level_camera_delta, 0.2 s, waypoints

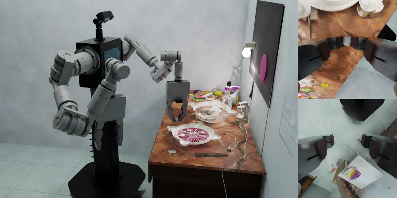R -214 769 1391, -8 99 6, 89 5 45, 101. L 188 831 1845, 0 100 1, -98 0 -20, 22. Camera 862, 0 34 94, 100 0 0

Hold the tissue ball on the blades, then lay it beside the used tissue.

R500500500500500500500 L500486500499499500499
